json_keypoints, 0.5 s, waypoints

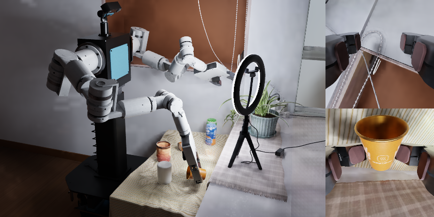R 610 -236 50, 18 34 -92, -29 92 28, 37. L 623 392 372, 36 82 -44, -91 21 -36, 102. Camera 935 -1682 943, -32 88 -34, 94 34 0
{"right": {"points": [587.8, -276.8, 160.4, 617.9, -262.0, 41.8, 601.3, -210.1, 57.6]}, "left": {"points": [579.7, 294.1, 425.4, 567.6, 405.0, 350.4, 678.3, 379.9, 393.9]}}

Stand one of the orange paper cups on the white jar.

{"right": {"points": [524.4, -330.7, 226.9, 510.8, -287.7, 113.4, 528.0, -251.6, 133.9]}, "left": {"points": [579.7, 294.1, 425.4, 567.8, 405.0, 350.4, 678.2, 380.0, 393.8]}}
